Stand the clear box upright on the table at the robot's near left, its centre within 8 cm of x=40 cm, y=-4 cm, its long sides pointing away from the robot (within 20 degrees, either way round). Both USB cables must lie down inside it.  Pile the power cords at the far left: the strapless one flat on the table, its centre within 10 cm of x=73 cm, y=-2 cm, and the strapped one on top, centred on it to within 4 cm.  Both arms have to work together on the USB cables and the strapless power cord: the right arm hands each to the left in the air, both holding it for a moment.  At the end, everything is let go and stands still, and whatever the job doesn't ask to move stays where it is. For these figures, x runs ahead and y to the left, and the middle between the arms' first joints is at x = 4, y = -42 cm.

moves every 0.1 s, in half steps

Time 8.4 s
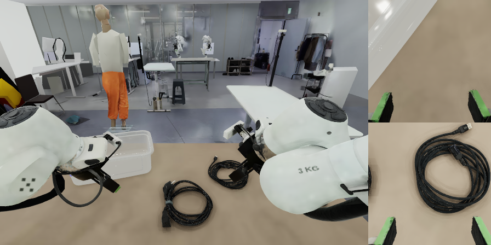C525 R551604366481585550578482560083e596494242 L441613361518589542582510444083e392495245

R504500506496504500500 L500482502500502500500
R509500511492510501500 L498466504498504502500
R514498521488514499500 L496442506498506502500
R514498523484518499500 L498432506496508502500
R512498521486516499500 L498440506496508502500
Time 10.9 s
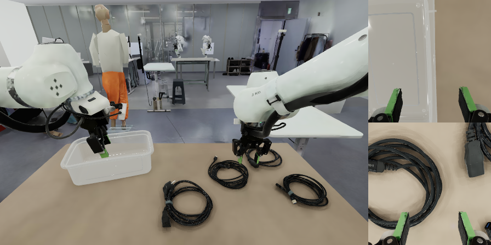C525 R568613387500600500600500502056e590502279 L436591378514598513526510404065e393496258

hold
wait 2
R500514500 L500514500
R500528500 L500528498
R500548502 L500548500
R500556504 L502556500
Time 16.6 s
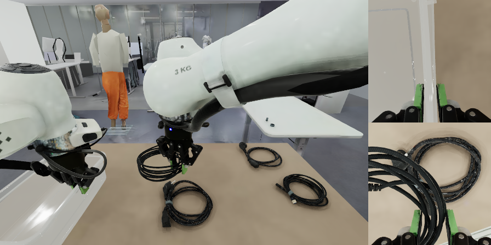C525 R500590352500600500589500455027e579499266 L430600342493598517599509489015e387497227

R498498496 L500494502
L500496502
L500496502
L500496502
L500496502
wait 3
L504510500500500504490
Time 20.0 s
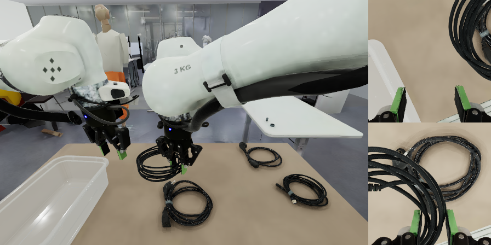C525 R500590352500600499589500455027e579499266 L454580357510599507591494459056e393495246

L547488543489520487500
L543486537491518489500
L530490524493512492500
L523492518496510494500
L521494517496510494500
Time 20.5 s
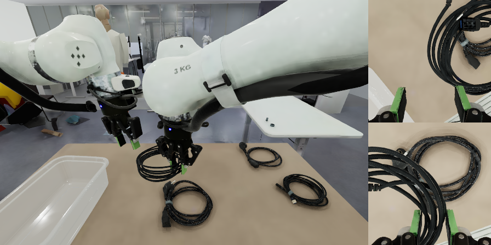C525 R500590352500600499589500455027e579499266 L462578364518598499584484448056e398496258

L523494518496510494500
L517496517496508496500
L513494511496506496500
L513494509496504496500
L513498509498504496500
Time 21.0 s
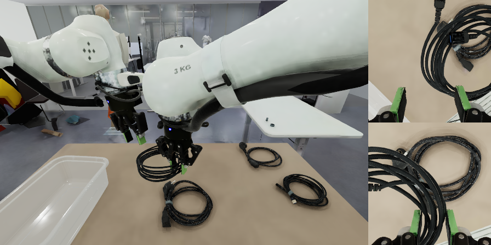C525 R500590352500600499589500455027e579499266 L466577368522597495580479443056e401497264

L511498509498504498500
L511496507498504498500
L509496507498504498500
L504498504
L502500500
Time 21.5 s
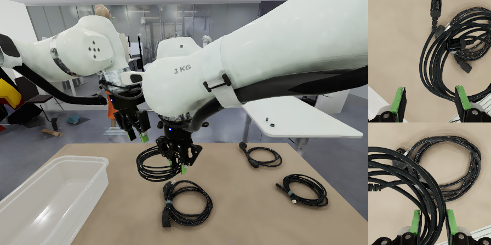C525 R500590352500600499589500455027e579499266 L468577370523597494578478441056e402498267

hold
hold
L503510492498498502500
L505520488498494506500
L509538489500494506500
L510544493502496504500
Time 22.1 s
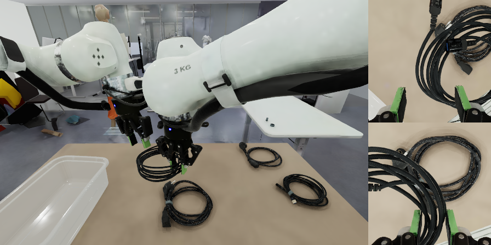C525 R500590352500600499589500455027e579499266 L469580368520598493580479444056e402498266

L506538496
L504528500
L506520500
L504522500
L504520500
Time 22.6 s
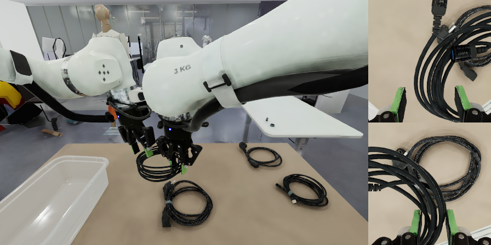C525 R500590352500600499589500455027e579499266 L470589368520598494581480444056e403499267

L502512498
L504512498
L504514500
L504516500
L504510500
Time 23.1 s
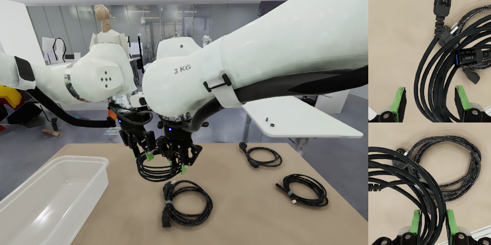C525 R500590352500600499589500455027e579499266 L471592367520598494581480444056e404499268

L504504500500500500460
L502502500500500500460
L502502500500500500460
L502500500500500500460
L500500500500500500461
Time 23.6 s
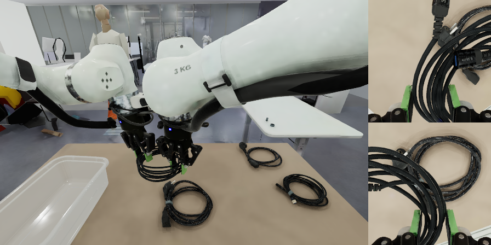C525 R500590352500600500589500455027e579499266 L471592367520598494581480444039e404499268

L500500500500500500462
L500500500500500500462
hold
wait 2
R500498500500500500516
R500498500500500500516
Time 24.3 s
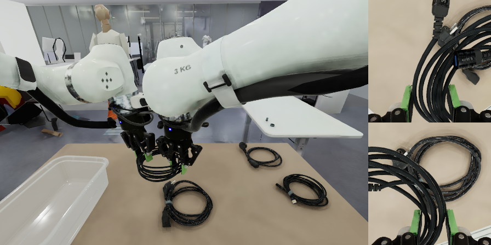C525 R500590352500600500589500455030e579499266 L471592367520598494581480444039e404499268

R500496500500500500516
R500496500500500498510
R502480500
R504462500
R508442497 L494500496502502500490
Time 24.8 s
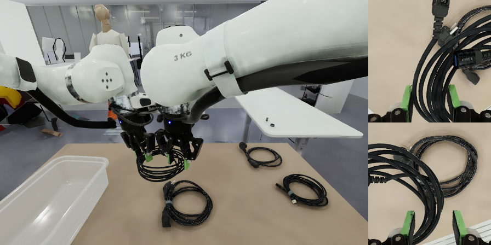C525 R500583352500600500589500455044e580498264 L471592367520598494581480444039e404499268

R510434495 L486500495502504502490
R510442497 L481500493
R529460490500498500500 L477498494500506500490
R549476482500496500500 L471500490500508500490
R565492481500494502511 L463500487500508500490
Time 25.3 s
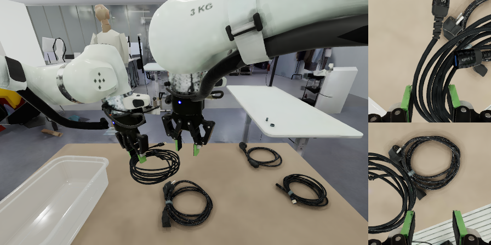C525 R506572349501600500590499456044e583496259 L466593366519598494578481440039e402498266

R567504487500492502511 L463500485502510500490
R566520501500492500510 L463500485502510500490
R563524510500490500500 L461500487502510500490
R561524512500490500500 L461500487502510500490
R563526514500492502500 L461502487502510500490
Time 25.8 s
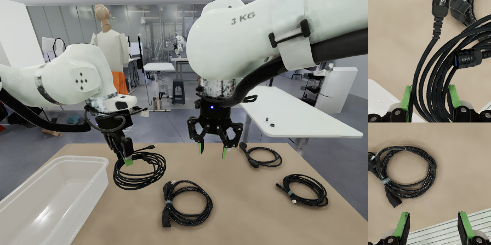C525 R525575349501600499594499465055e589494250 L456592362518598494572482432039e398496260

R563526512502490502500 L461502485502510502490
R563526512502490502500 L461500487502510502490
R563524512502490500500 L461500487502510500490
R563526514500490500500 L461500485500510500490
R563526514500490500500 L461500485500510500490
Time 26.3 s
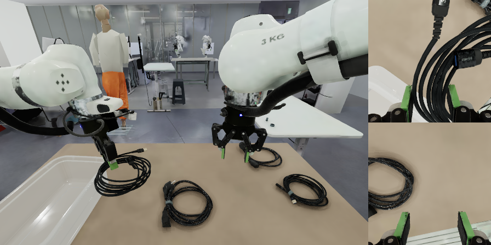C525 R542581352500600499597500474055e593494247 L446593359517598493565484426039e395495255

R563526514500492500500 L463500485502510500490
R563524514502492500500 L461500485502510500490
R563524514502490500500 L459502485502510502490
R565526511502490500500 L461500487502510502490
R565526511502490500500 L463500487500510500490
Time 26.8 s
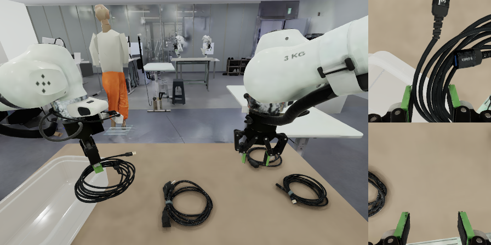C525 R559587355500600499598500483055e595494245 L436593356516598494558485420039e391495250

R563526514502490500500 L461500485500510500490
R563524514500490500500 L459500487502510500490
R563524514500490500500 L463500485502510502490
R563526514500490500500 L461500485502510500490
R563528514502490500500 L461502485502512500490
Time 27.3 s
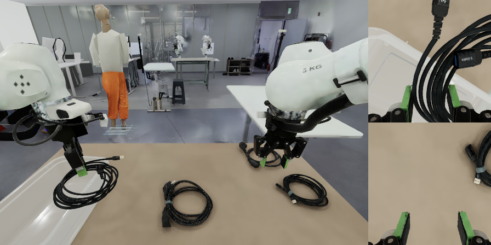C525 R576593358500600499600500492055e597494246 L426593353515599494550487414039e388495245

R563528514502490500500 L461500485502510500490
R563526516502490500500 L461500485500510502490
R563526516500490498500 L463500487500510502490
R563526516500490498500 L461502487500510500490
R563526514500490500500 L461500485502510500490
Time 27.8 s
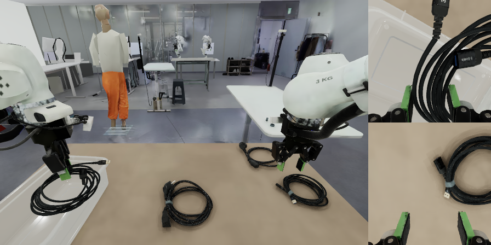C525 R592599361500600499600500502055e598494249 L416593350514599493541488410039e386495240

R565526513500490500500 L461500483502510500490
R565526513500492500500 L461500485502510500490
R563526516502490500500 L461502485500510500490
R563526516502490500500 L461500487502510502490
R563526516500490500500 L463500487502512502490
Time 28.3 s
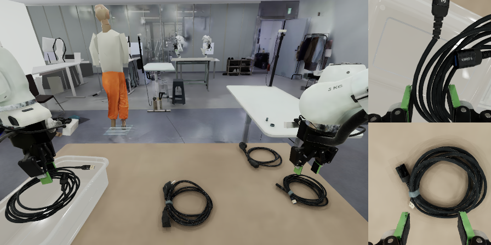C525 R609605364500600500599500511055e600494254 L406593346513599494532490406039e383496236

R559524514500490500500 L465500486502510500490
R537516511 L477502490
R529512508500496500500 L485500493500504500490
R527512508 L489500493
R535516510500496500500 L485500493500504500490
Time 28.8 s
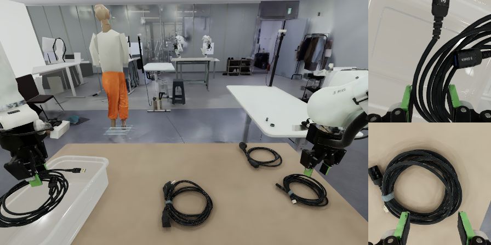C525 R619609366500600499599501516055e601495258 L401593345513599494528490404039e382496233

R527514508 L485500493
R515508507502498500500 L492500495
R512506505500498498500 L494500496500502500490
R514508505500498498500 L492500495
R516508505500496500500 L490500495500504500490
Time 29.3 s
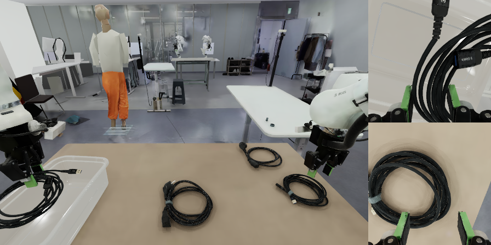C525 R623611367500600499598500518055e601496261 L398593344513599494526491404039e381497232

R518506505 L490500495
R516508505 L492500495
R512508505 L494500494
R506506504 L496500496
R502502502
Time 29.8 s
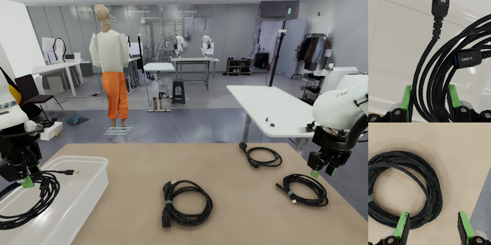C525 R626612367500600500598501519055e601496262 L397593343513599494525491404039e381497232

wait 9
R500516500 L506516500498502500490
R500530502 L510532501496502498490
R502548502500498498500 L510556505
R502554504 L507564508
R500550502 L504568502
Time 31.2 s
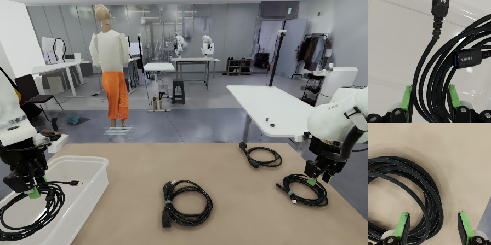C525 R627622368500600499598500520055e601497267 L398605343513599491524489404039e382496237

R500542502 L504564502
R498526500 L502566504
R498520500 L502566504
R498512500500500502460 L502558504
R500506502500500502460 L504548504
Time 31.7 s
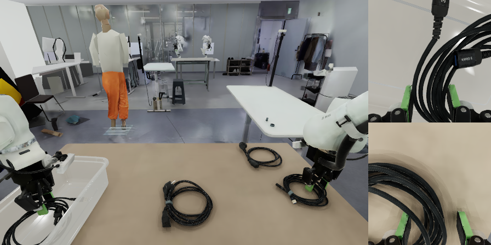C525 R626628368500600500598500520048e600499272 L398621343513599492524489404039e384495245

R500500502500500500460 L502532504
R500498500500500500460 L502526502
R500500500500500500465 L502512502500498498516
R500500500500500500474 L502506502500498498516
R500500500500500500474 L502502504500500500516
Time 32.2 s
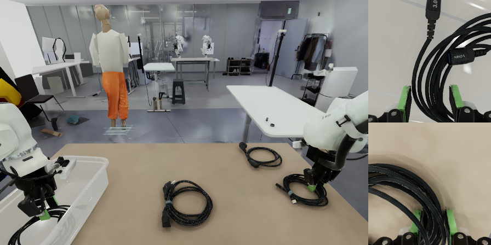C525 R626628368500600500598500520026e600499271 L398625343514599492524488404049e385495248

R500500500500500500474 L502502502500500500510
R500480500
R500460500
R500434498 L498488504
R498426496 L496476504
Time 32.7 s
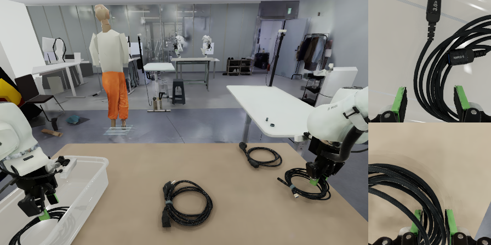C525 R626621368500600500598500520026e601497267 L398625344514599492525489404055e385495248

R498430498 L496468500
R478436500498498498490 L494446498
R458436499 L496428498
R448456500500496500490 L496416498
R458478497 L498426496
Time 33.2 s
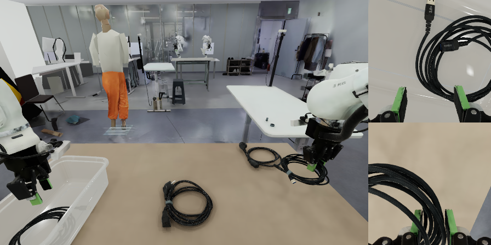C525 R618604368500600500598500522026e600495258 L398607344514599492525489404055e382496239

R462496499 L498432498
R472494500 L500458498
R470490502500498500490 L502456496
R466492498500496500490 L504448498500502500500
R450492500 L506422500
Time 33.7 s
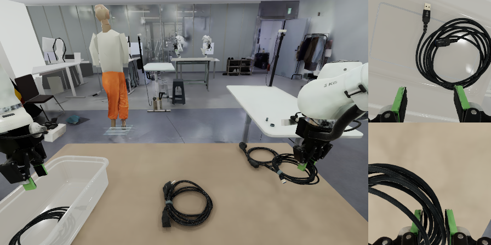C525 R609604368500600500597500524026e599495257 L398593345514599492524489403055e381496234

R442488498500496500490 L526436500504512500488
R440488498 L550460502508520499488
R432486501500496500490 L569484505512524497491
R430488501500494500490 L567490505512524495500
R432488499 L565496505512524495500
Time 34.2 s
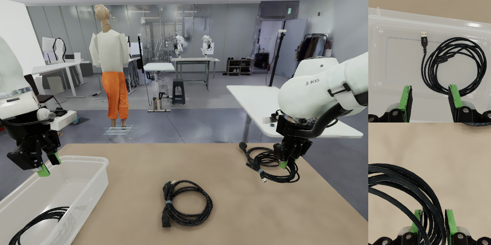C525 R592601369500600500596500529026e597495256 L412585346516599498504497400043e380497232

R432488499498496500490 L567496505512526495500
R432486501 L569494505512526495500
R432486503500496500490 L567494505512524495500
R432488503 L567494505512524495500
R432490501500496500490 L567496505512524495500
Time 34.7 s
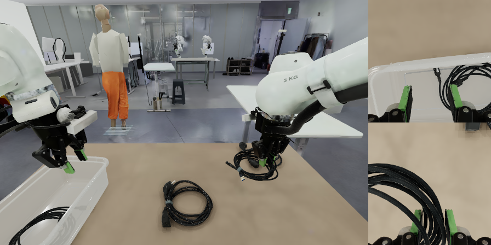C525 R573598369500600500595499532026e594495257 L430583348520598504480508402043e379497233

R432490501498494500490 L567496507512524495500
R432490503 L569496509512526495500
R434488503500496502490 L569494507512526495500
R434488503 L567494509512524495500
R432488501498496500490 L569494507512524495500
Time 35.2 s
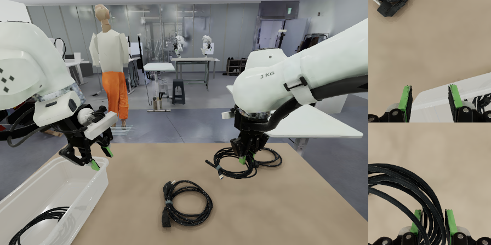C525 R556596369500600500593500537026e591495260 L448581350525596510458520412043e380496237

R430488503498494500490 L569494507512526497500
R430488503 L569494507512526497500
R434488501500496500490 L567492509512524495500
R434488501 L567494509512524495500
R432488503500496498490 L567494507510526495500
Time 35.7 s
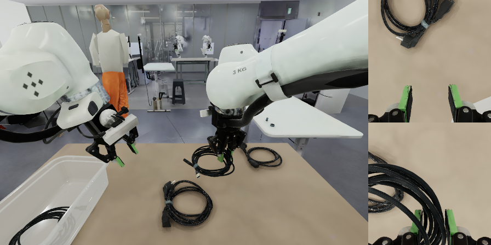C525 R537593369500600500591500541026e587497264 L466580352531594514439531427043e383495243

R434488505500496498490 L569494507510526495500
R438488502500496500490 L563494508510522495500
R462492503 L538496505508514497500
R472494502 L532496504506512498500
R468494502498498500490 L530494504506512498500
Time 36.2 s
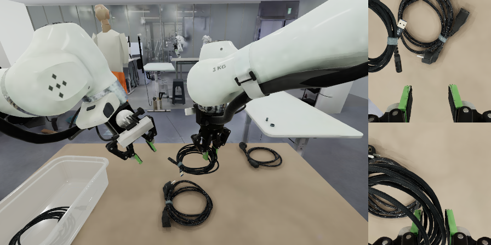C525 R525592370500600500590500543026e583499268 L478578354536592515429538441043e387495247

R462492501 L536498501504512498500
R472494500500498498490 L528500502504510498500
R486496501 L516498503502506498500
R486496499 L512498501502504498500
R486496501 L512498501502506500500
